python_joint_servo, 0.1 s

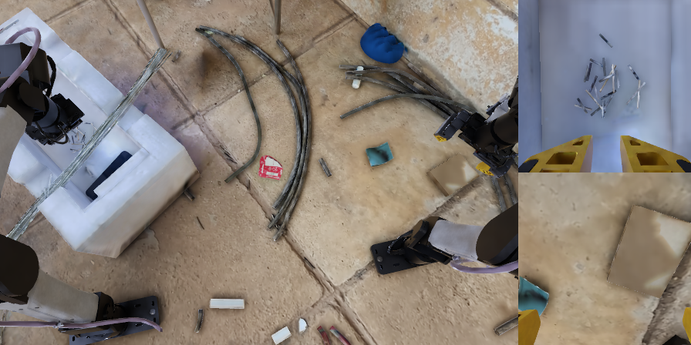R joints -40 76 57 -66 -4 14, 184 -491 122, 13 -1 -99, -80 -60 -10, 94. L joints -4 105 95 -61 -15 -36, 420 368 178, 34 25 -91, 57 -82 -1, 17. Camera -3 -1 796, 33 -4 -94, -21 -98 -3
right.servo_j([-0.699, 1.319, 0.996, -1.152, -0.067, 0.243])
right.gripper.move(0.094)
left.servo_j([-0.074, 1.830, 1.665, -1.068, -0.267, -0.629])
left.gripper.move(0.017)

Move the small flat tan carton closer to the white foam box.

right.servo_j([-0.751, 1.374, 0.959, -1.108, -0.032, 0.326])
left.servo_j([-0.076, 1.834, 1.670, -1.067, -0.269, -0.631])
left.gripper.move(0.016)
